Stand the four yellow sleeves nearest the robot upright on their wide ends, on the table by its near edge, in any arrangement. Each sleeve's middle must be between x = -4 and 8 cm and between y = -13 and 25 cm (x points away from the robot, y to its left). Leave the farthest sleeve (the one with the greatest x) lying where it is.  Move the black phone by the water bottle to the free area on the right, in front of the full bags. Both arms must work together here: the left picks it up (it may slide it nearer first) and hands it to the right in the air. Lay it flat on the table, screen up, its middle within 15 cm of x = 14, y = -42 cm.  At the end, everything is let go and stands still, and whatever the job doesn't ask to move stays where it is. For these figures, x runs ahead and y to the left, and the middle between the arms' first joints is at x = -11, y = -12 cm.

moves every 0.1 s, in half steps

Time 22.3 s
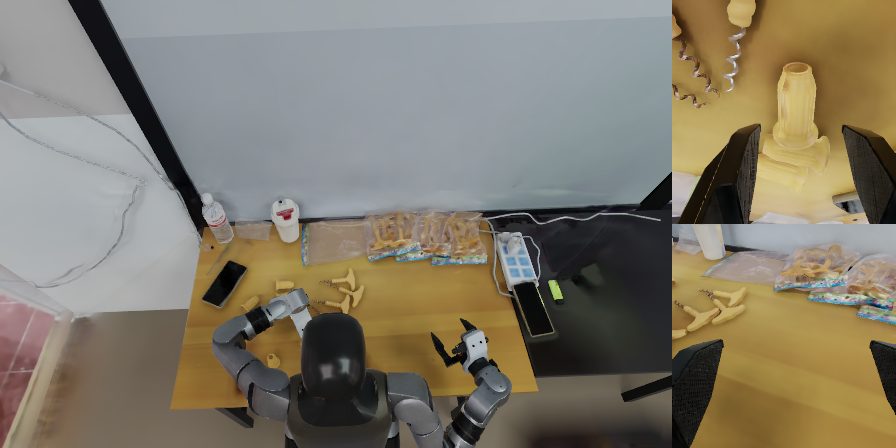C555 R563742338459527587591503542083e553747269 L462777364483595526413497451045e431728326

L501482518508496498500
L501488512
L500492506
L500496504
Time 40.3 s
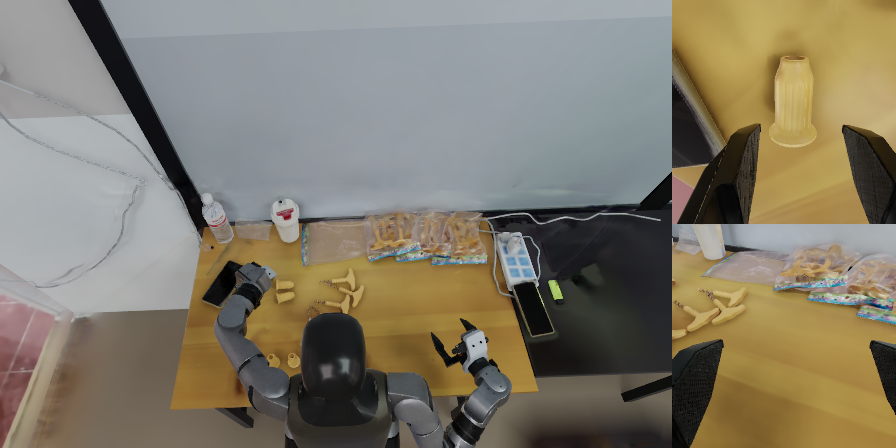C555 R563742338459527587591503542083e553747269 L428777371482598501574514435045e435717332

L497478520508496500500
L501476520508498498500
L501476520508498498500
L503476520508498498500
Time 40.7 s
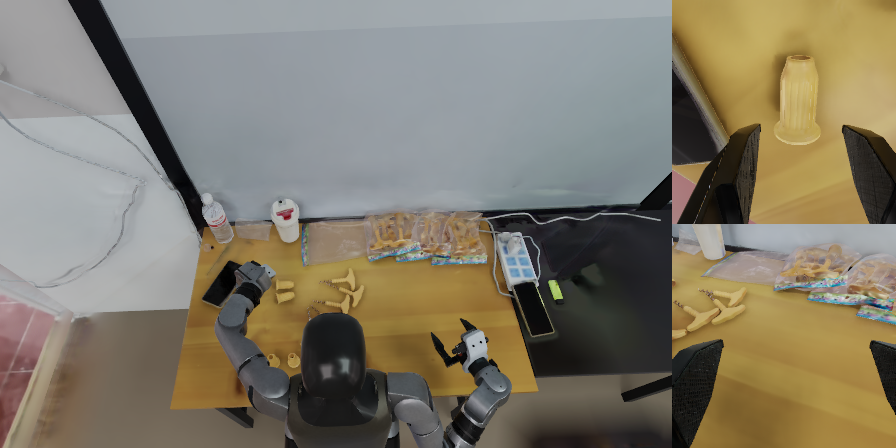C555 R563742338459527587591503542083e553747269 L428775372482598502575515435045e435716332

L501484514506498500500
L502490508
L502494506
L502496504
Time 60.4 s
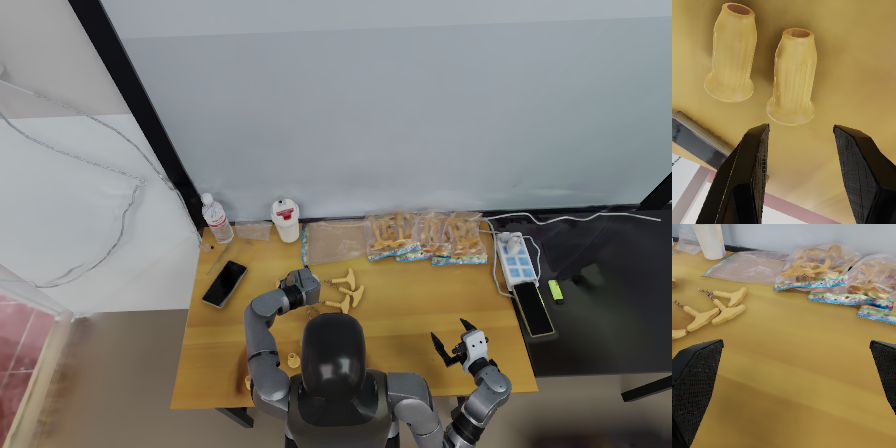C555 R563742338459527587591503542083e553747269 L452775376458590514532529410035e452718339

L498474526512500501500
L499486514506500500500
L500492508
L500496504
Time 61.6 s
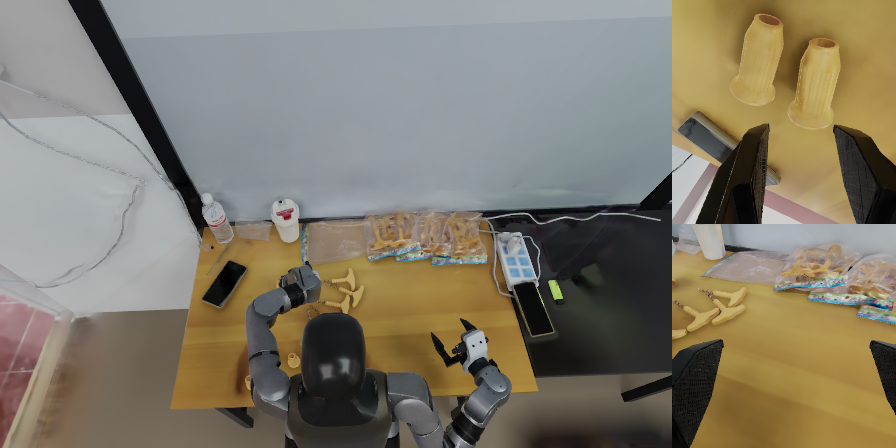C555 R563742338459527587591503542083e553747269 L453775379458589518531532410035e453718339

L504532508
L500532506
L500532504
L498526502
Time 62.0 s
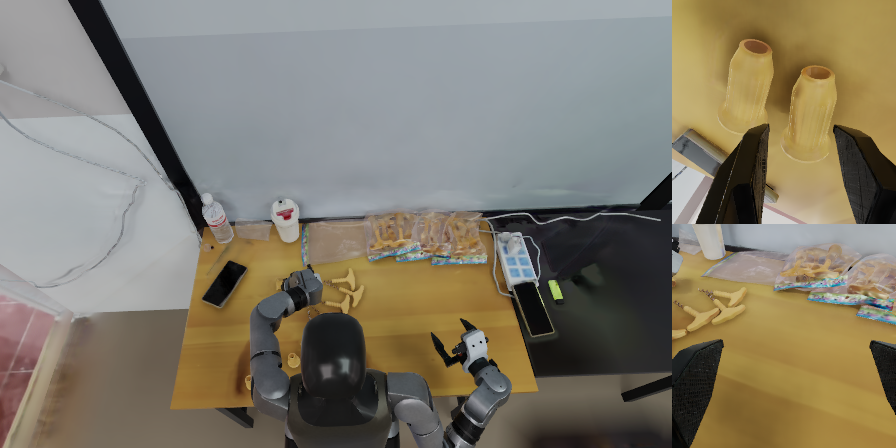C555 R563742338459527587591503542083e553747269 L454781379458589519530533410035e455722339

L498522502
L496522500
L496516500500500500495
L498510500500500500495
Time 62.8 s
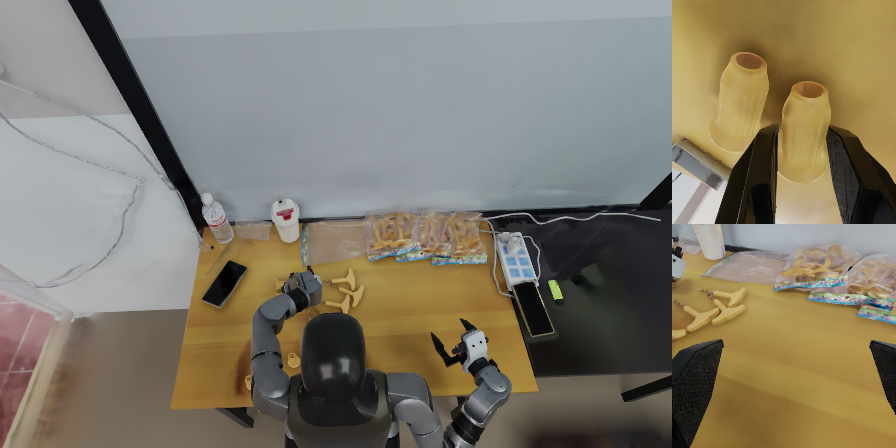C555 R563742338459527587591503542083e553747269 L454783380459589519530533411025e456724338

L498504496498500502490
L498488496
L498470496
L500444498
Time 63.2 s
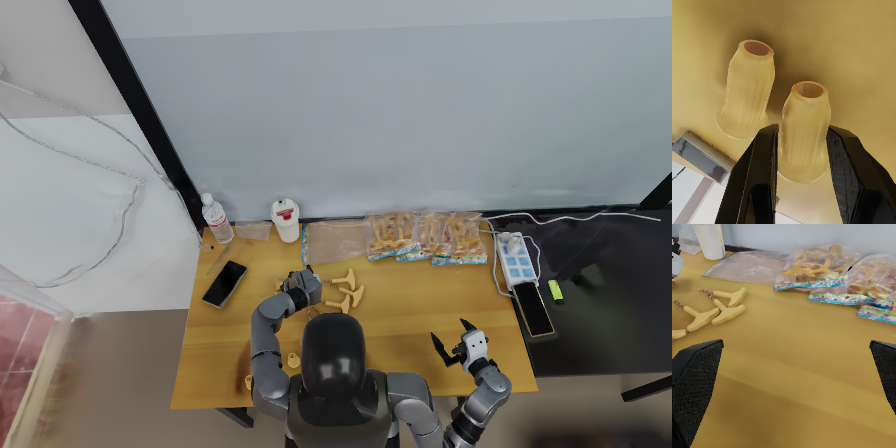C555 R563742338459527587591503542083e553747269 L453780380458589519530534411024e455722339

L502430498
L502454494
L503486490
L505504488
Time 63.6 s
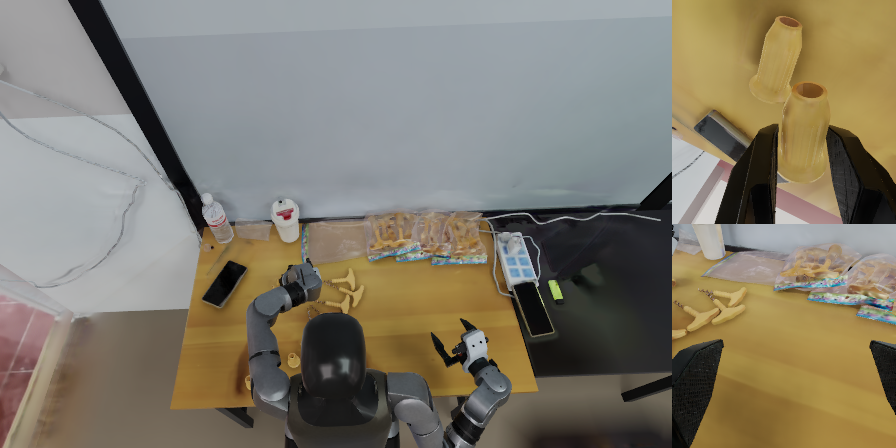C555 R563742338459527587591503542083e553747269 L453772381457588521528535411024e453717339

L502502492
L502502492
L502502494
L502500496
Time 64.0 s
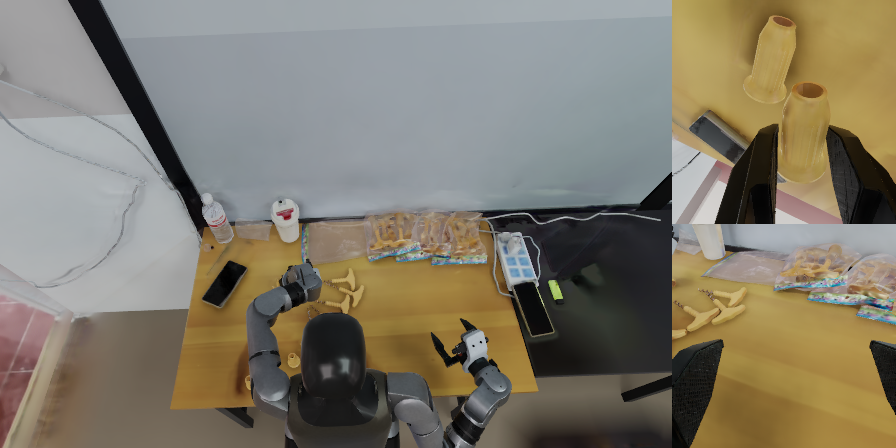C555 R563742338459527587591503542083e553747269 L453772380458588519529533410024e453717339

hold
hold
hold
hold
L504500498503504484490
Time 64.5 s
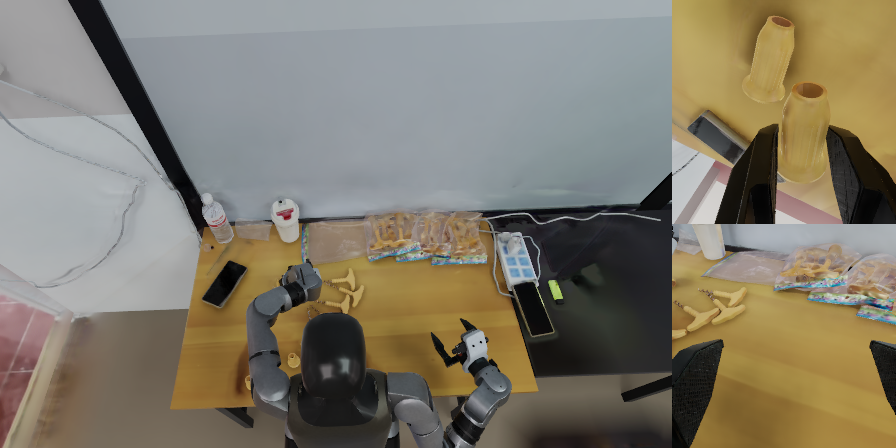C555 R563742338459527587591503542083e553747269 L453772380459589519530533410024e452717339

L506498494506508468490
L518502493508512458490
L536504494511516455490
L542502494513516455490
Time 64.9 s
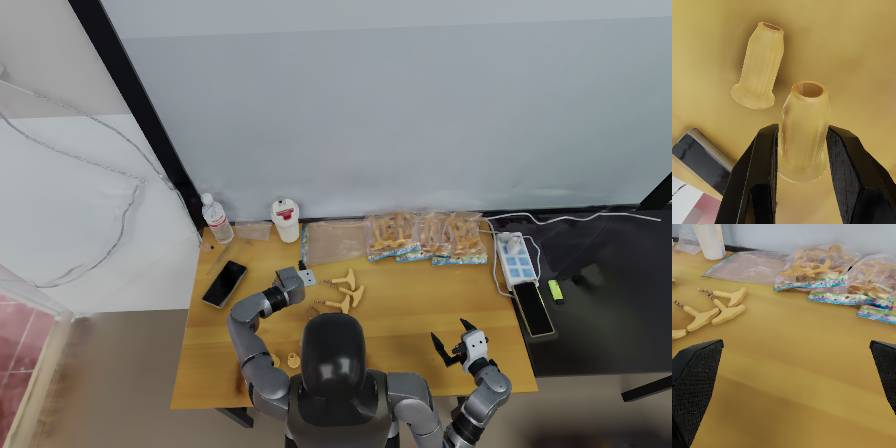C555 R563742338459527587591503542083e553747269 L453773378479595524533530411024e440718335

L541496492515514453490
L543494490517514453490
L543490490517514453490
L545484489521514453490
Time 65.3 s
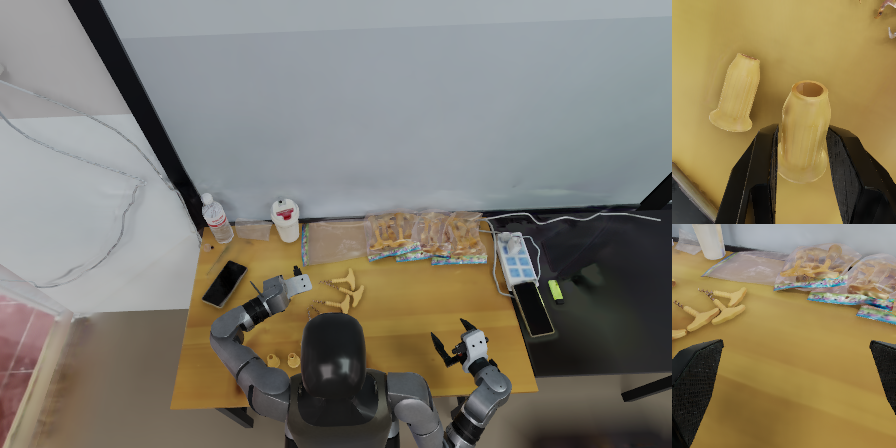C555 R563742338459527587591503542083e553747269 L457775375505595531536527411024e431722327

L543482486521512453490
L543480484523510457490
L543476486522508459490
L535476490518506467490
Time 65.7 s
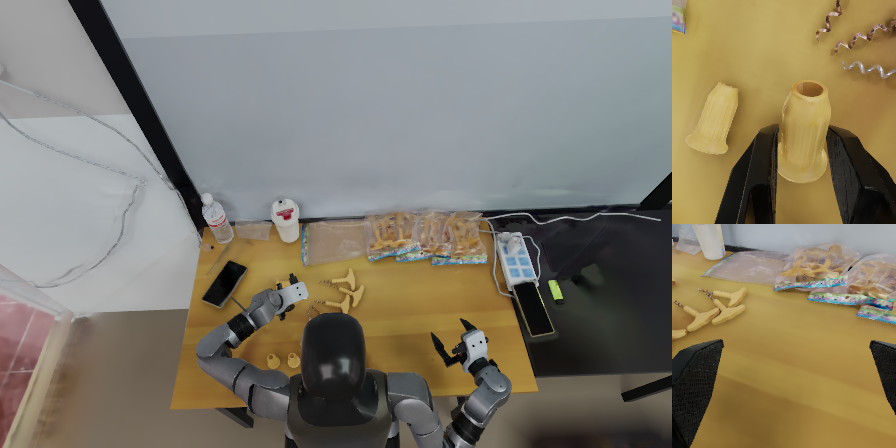C555 R563742338459527587591503542083e553747269 L461774371527588539539527412024e424726317

L533476490518504469490
L531478486518502469490
L529480482516502469490
L529476482516500471490
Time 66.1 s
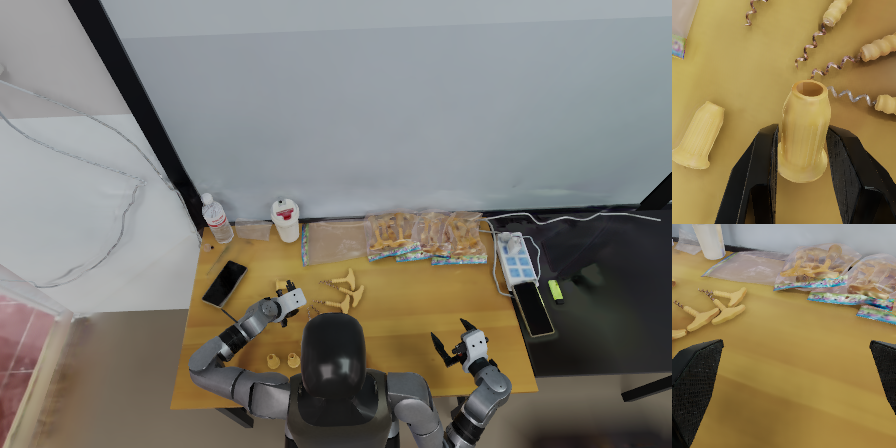C555 R563742338459527587591503542083e553747269 L465773367541579546543528414024e421728310

L529474482516500471490
L529474478516500471490
L523478485513500477490
L523478485513498479490
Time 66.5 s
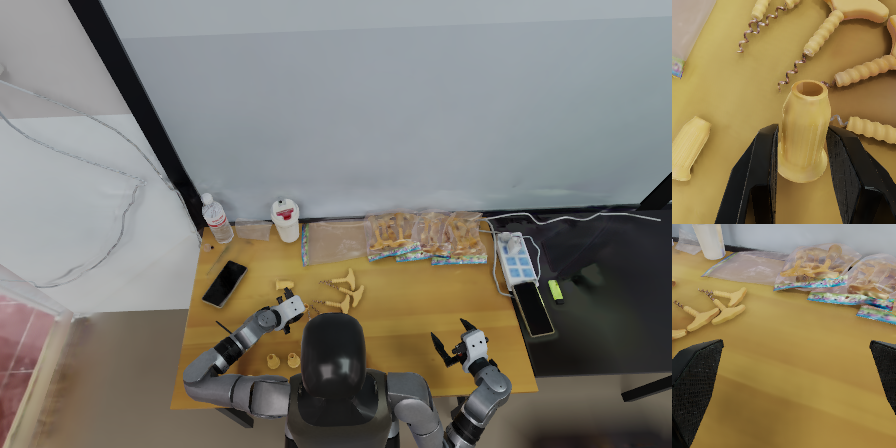C555 R563742338459527587591503542083e553747269 L468771363550570550547527416024e419728304

L521478481513496479490
L522480473511496477490
L521478477511498477490
L521478477511496477490
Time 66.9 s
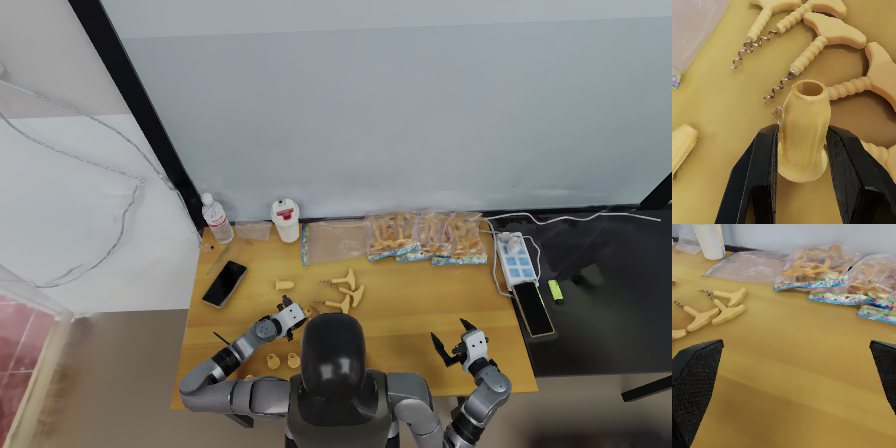C555 R563742338459527587591503542083e553747269 L471770359557560556553526419024e418729298

L521478475511496477490
L520480471511494477490
L520478473511494479490
L515482481509498486490
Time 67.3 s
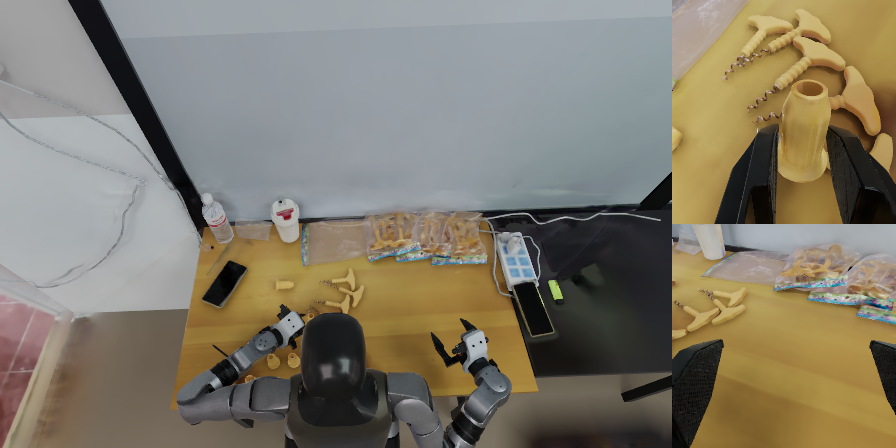C555 R563742338459527587591503542083e553747269 L473768354561550561559522422024e417730292

L515482481509498486490
L515486475509494484490
L516486469509492482490
L518482469511494483490
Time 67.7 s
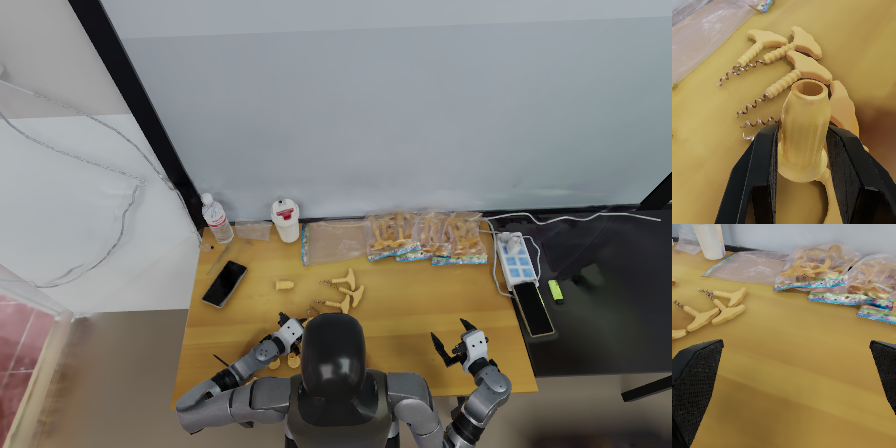C555 R563742338459527587591503542083e553747269 L475767350563543565564518426024e418730288

L516484473509496486490
L516486471509494486490
L516492467507492486490e512514459
L518494461505490484490
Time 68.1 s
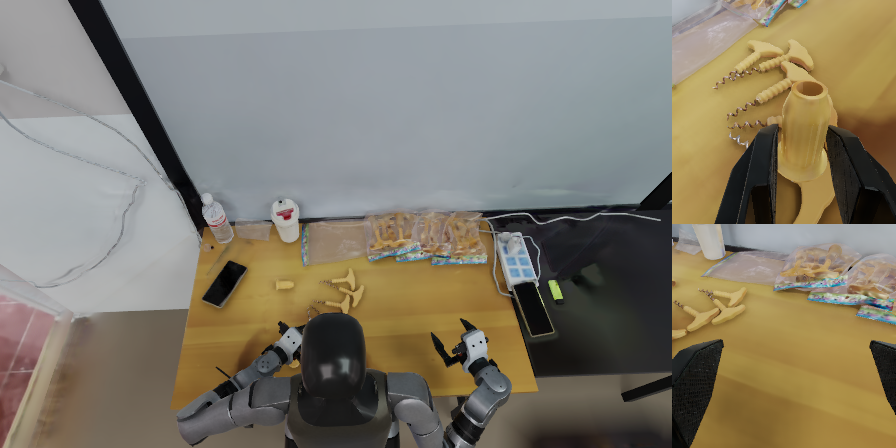C555 R563742338459527587591503542083e553747269 L477766346562536570570515430024e419732283

L516492463507490484490
L514488469507492486490
L514496467505492486490
L512506465503490488490
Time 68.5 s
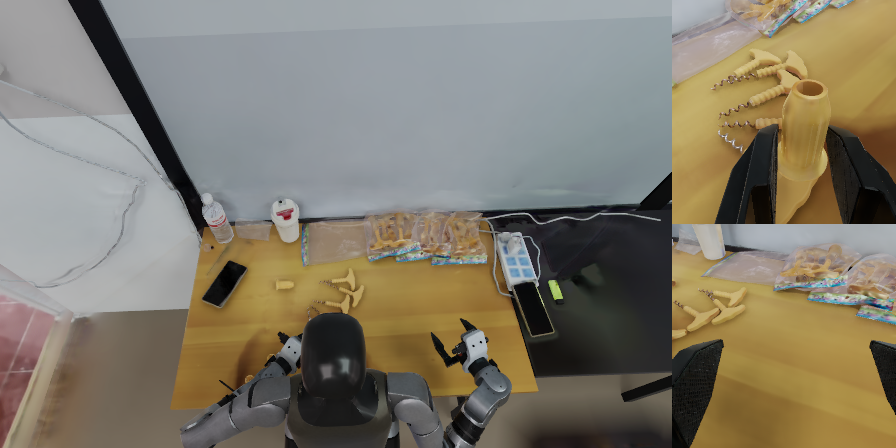C555 R563742338459527587591503542083e553747269 L478766342560529575576511436024e422735277

L512510461501488488490
L512510459501486488490
L512508465501488490490
L510512467498490492490
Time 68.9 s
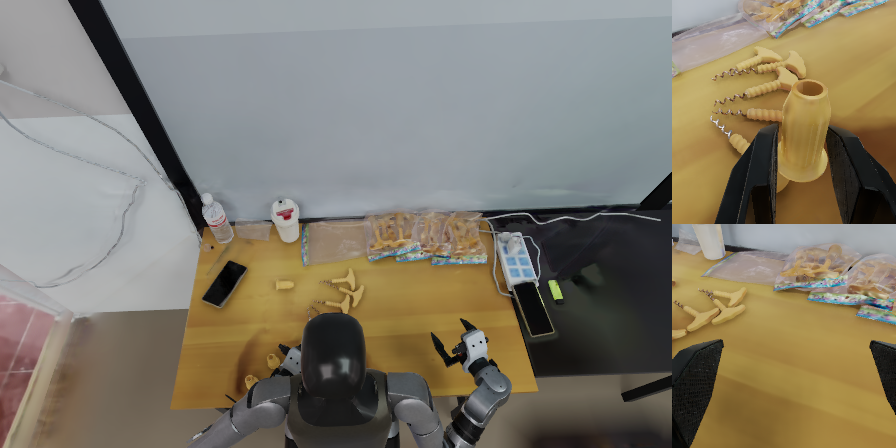C555 R563742338459527587591503542083e553747269 L480768338554524580582508443024e425737271

L506516468498490492490
L506518468498490492490
L506516470498490494490
L506514472498492494490
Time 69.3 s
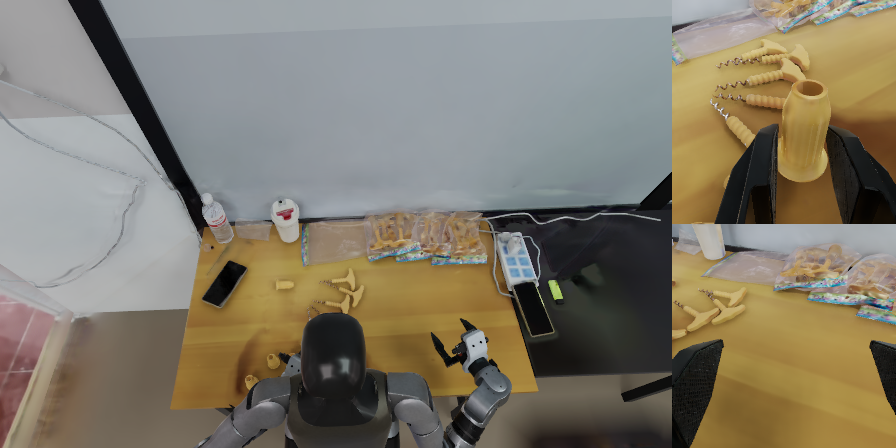C555 R563742338459527587591503542083e553747269 L479771335549522584586505449024e428739268

L506512472496492494490
L507508474496494494490
L507508476496496496490
L507510480
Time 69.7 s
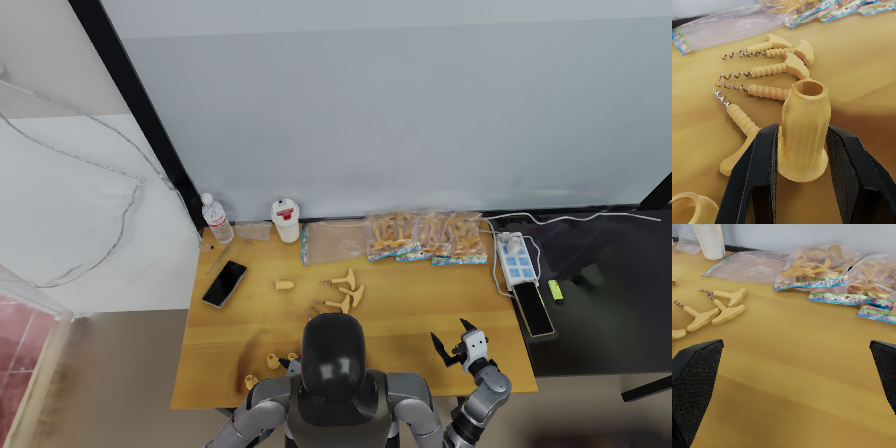C555 R563742338459527587591503542083e553747269 L479773333546522586588504452024e430740267

L505510480496498496490
L505510480496498496490
L505508480498498496490
L507508480498498496490
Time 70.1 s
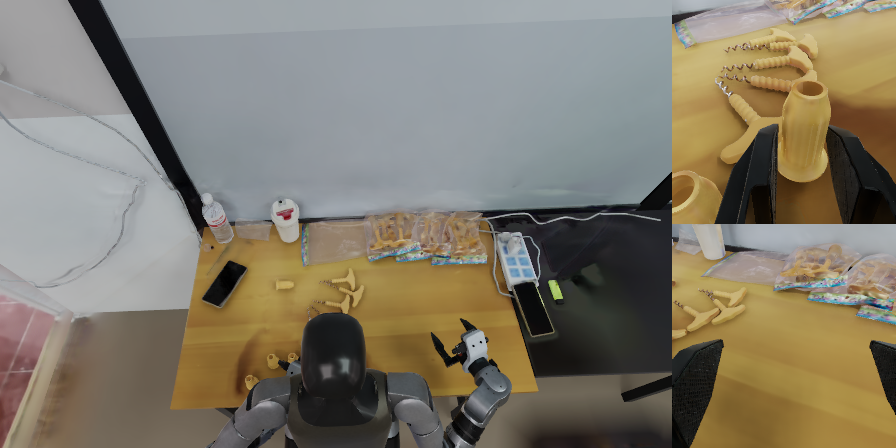C555 R563742338459527587591503542083e553747269 L478775333544521587589503454024e431741266

L507506480
L507506482496498498490
L509504482
L511504483
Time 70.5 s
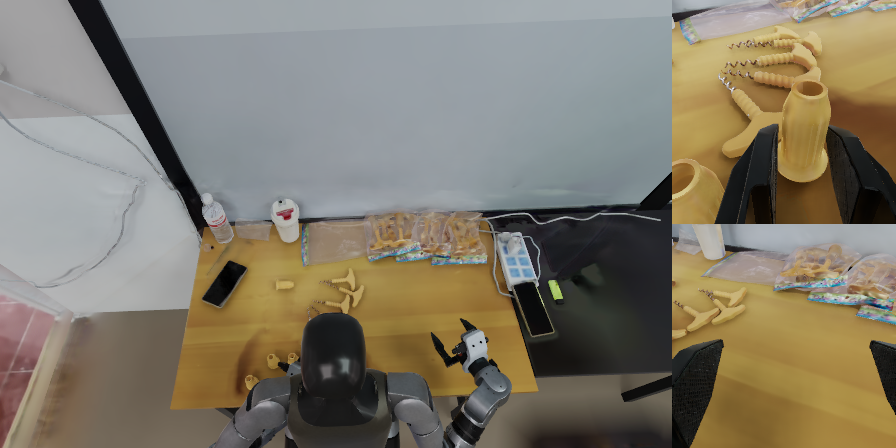C555 R563742338459527587591503542083e553747269 L478776333542521588590503456024e432742266

L511508483
L511510483
L511508483
L511508481
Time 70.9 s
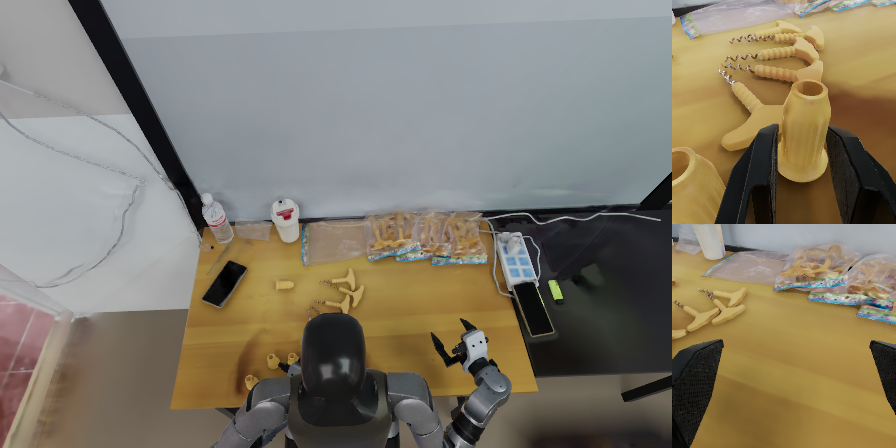C555 R563742338459527587591503542083e553747269 L477778333542522588590503457024e433743266

L511506481
L511504483
L511502483
L513500483
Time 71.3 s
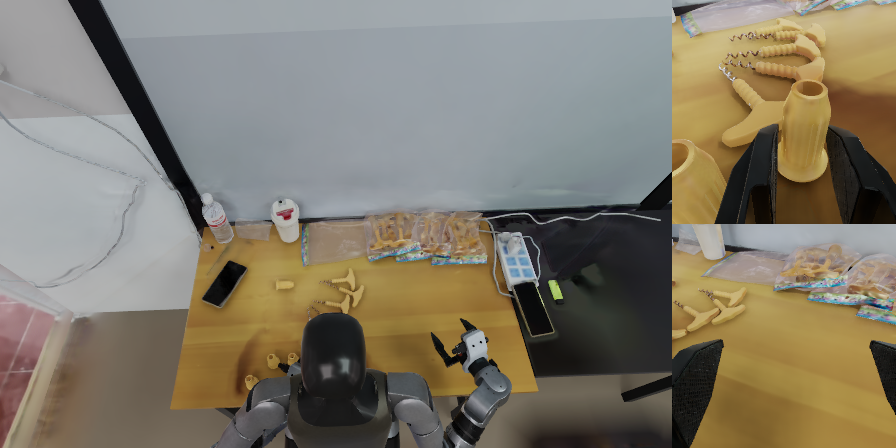C555 R563742338459527587591503542083e553747269 L477779333542521588590503457024e433743266

L513500481
L511500481
L511500481
L509498486498502498522
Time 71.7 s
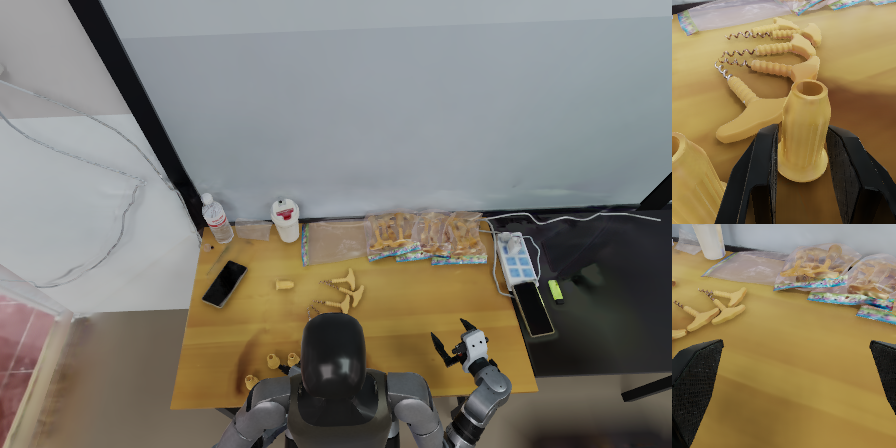C555 R563742338459527587591503542083e553747269 L478779331542522588590502456028e434743266

L506498492498502498522
L504498496500500498514
Le506500492
hold
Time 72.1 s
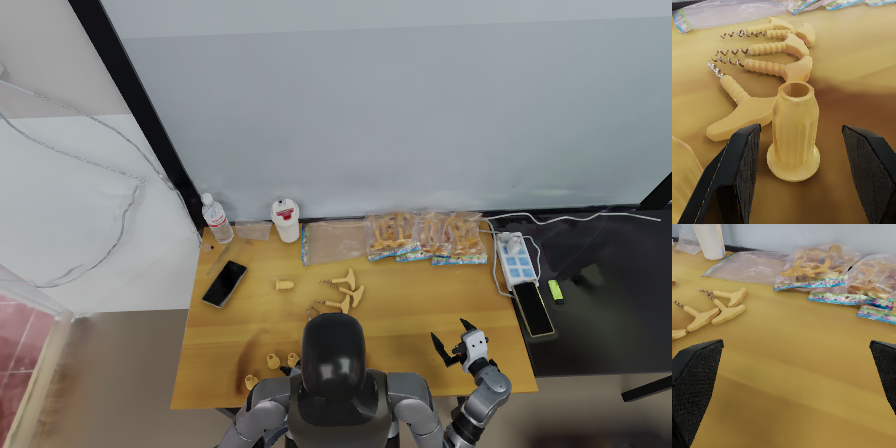C555 R563742338459527587591503542083e553747269 L479779330543522588590501456045e434743265

hold
hold
hold
hold
hold
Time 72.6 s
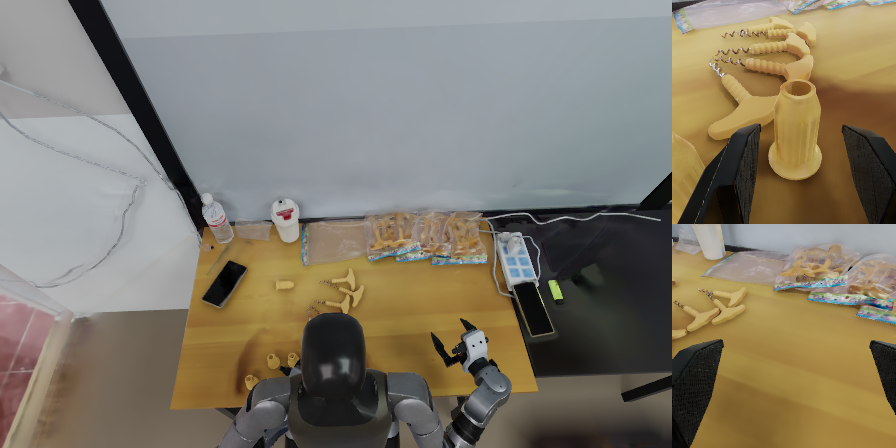C555 R563742338459527587591503542083e553747269 L479779331543522588590501456045e434743264

hold
L500490500
L500480500
L500466502
L498458504
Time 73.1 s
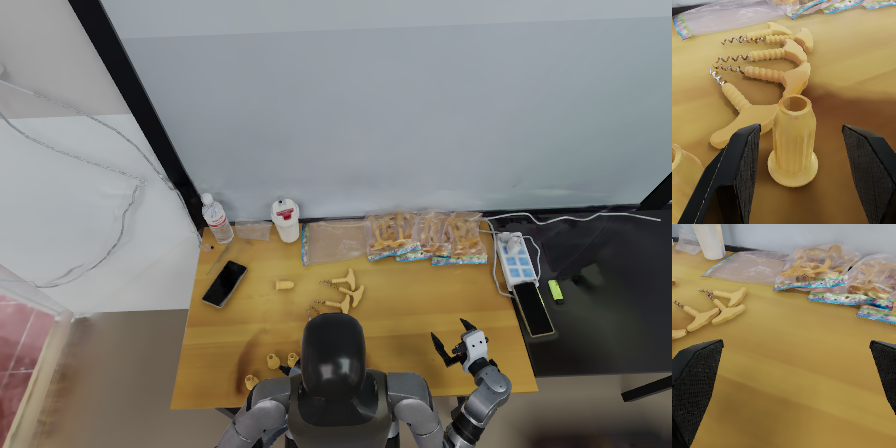C555 R563742338459527587591503542083e553747269 L479776330544522587589502455045e433741264

L485448515502496496500
L472440526502494492500
L468454532501492490500
L468472530496490492500
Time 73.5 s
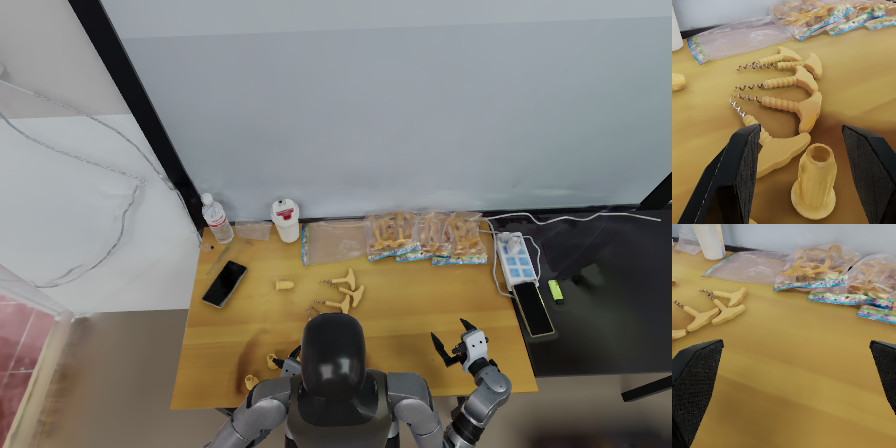C555 R563742338459527587591503542083e553747269 L475767334543519588590502456045e429736265

L470484528496490492500
L472486526496492494500
L472486526498492494500
L472486526498492494500e496496504
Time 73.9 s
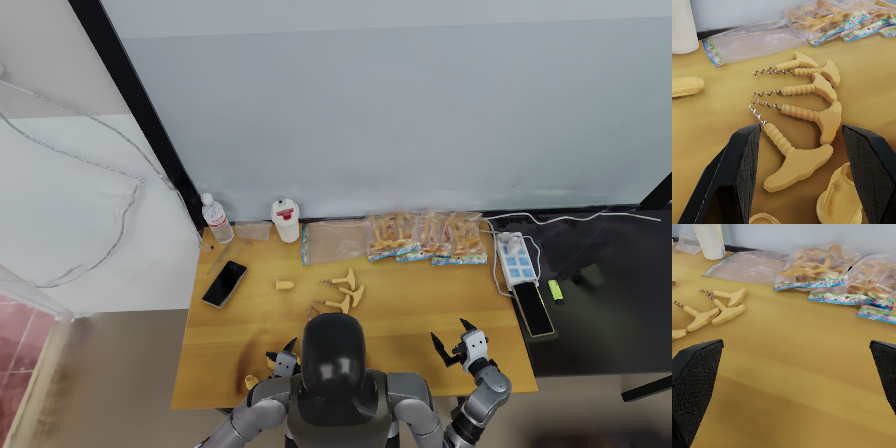C555 R563742338459527587591503542083e553747269 L471765337540519589591500459045e427735266

L472486526498492492500
L479490521498494494500
L479492521496494496506
L477494523496492496506
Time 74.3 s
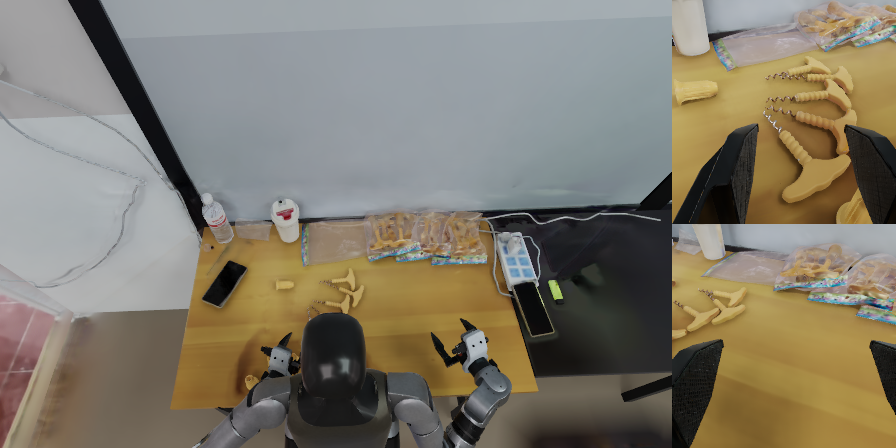C555 R563742338459527587591503542083e553747269 L468764341538519590592498461049e426734267

L470494526496492494500
L470494528496492494500
L468494528496490496500
L466496528496490496500
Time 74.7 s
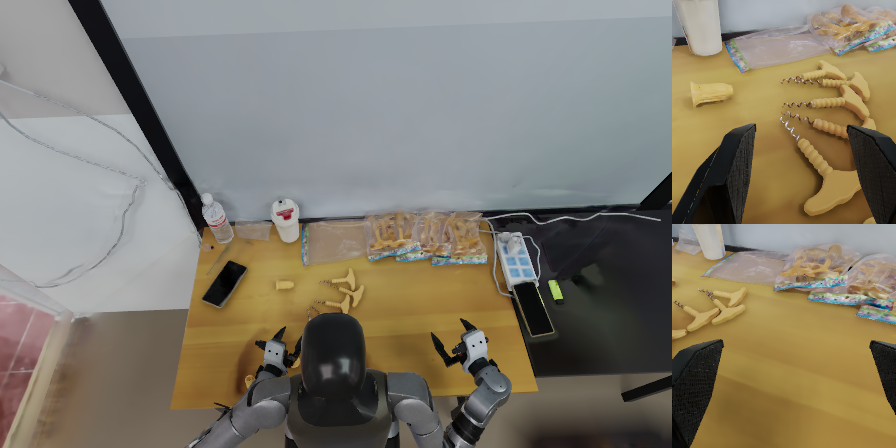C555 R563742338459527587591503542083e553747269 L464763344536520591593496465051e424734269

L466496528496490496500
L471496524498492496500
L471498524496492498508
L469498524496492498508
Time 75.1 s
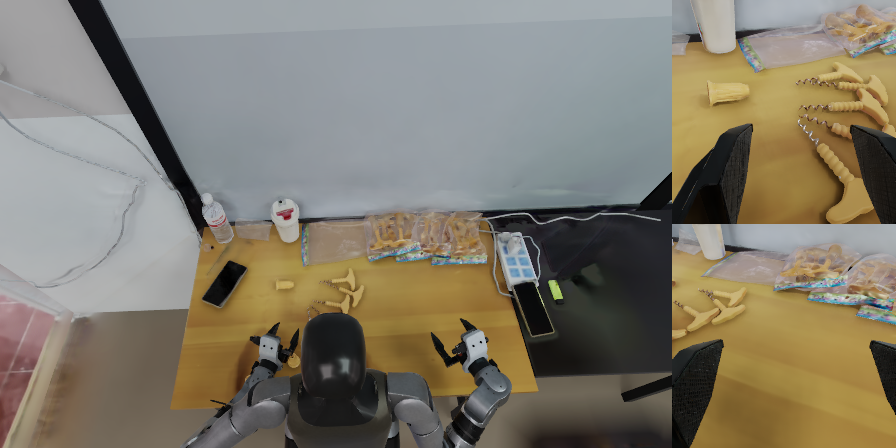C555 R563742338459527587591503542083e553747269 L460763348533521592594495468056e423733271

L466498526496492496505
L464500528496490496500
L464500528496490498500
L464498528494490498500
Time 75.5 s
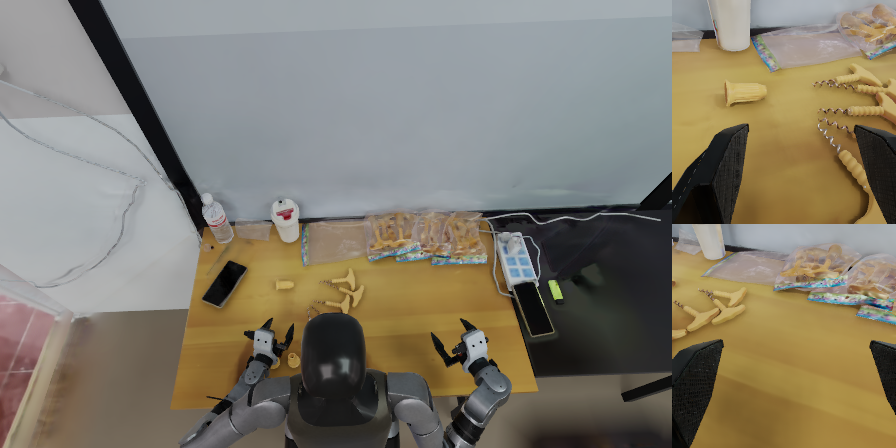C555 R563742338459527587591503542083e553747269 L455763351529523593596493471059e422733273

L464498528494490498500
L468496526496492496500e500504506
L468498526498492496508e500506506
L464498526498490496508
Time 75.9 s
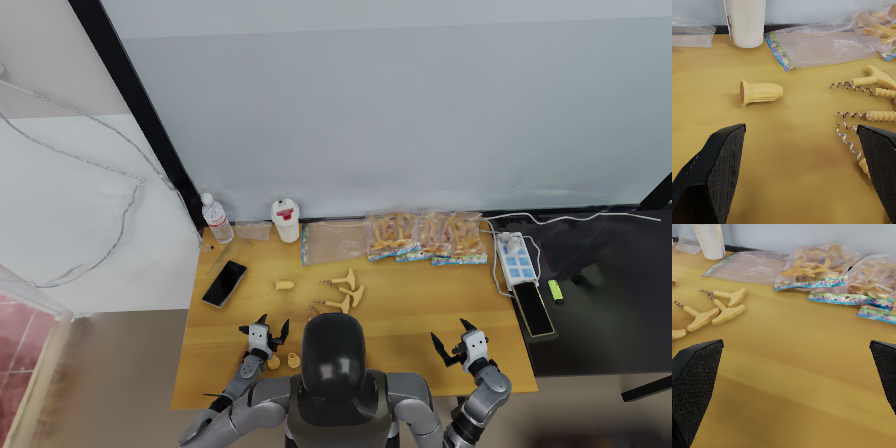C555 R563742338459527587591503542083e553747269 L451764355527525593596492475064e422733274

L464498526496490498500
L462498526496490498500
L462496528496490498500
L462496528496490496500
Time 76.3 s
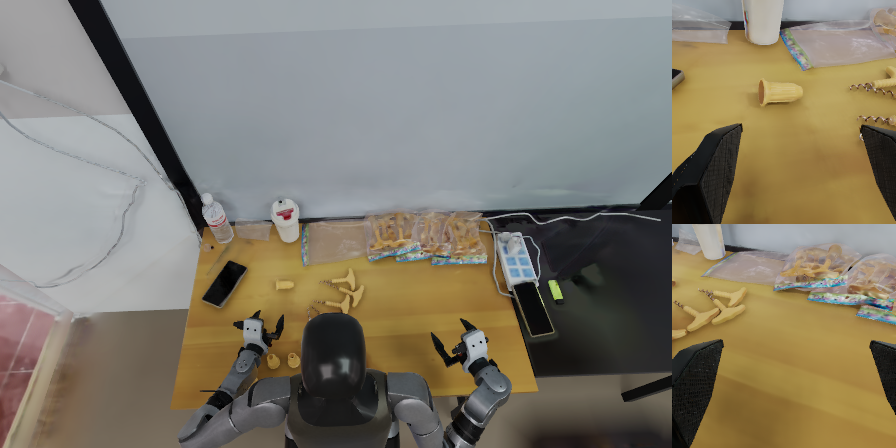C555 R563742338459527587591503542083e553747269 L446765358523527593597490479066e421733276

L462496528496490496500
L465496524498490498500
L465494524498490498508
L464494526498492498508
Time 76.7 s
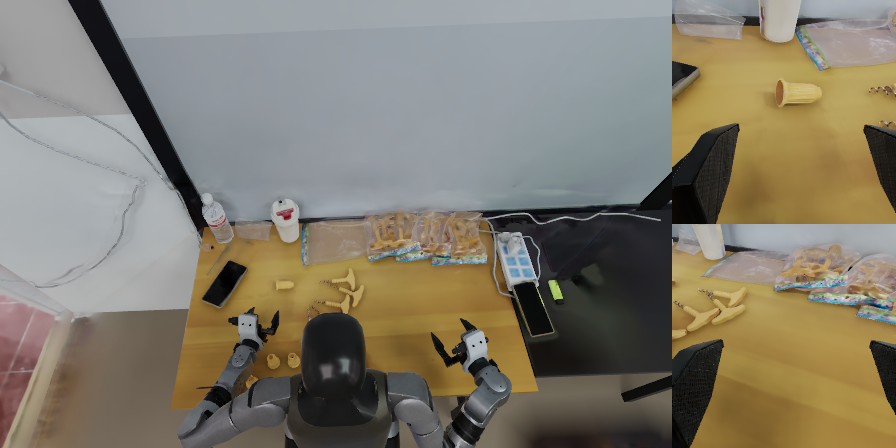C555 R563742338459527587591503542083e553747269 L442765361520530593598489482072e420733278

L460494528496490496500
L458494528496490496500
L458494526496490496500
L460494528498490496500
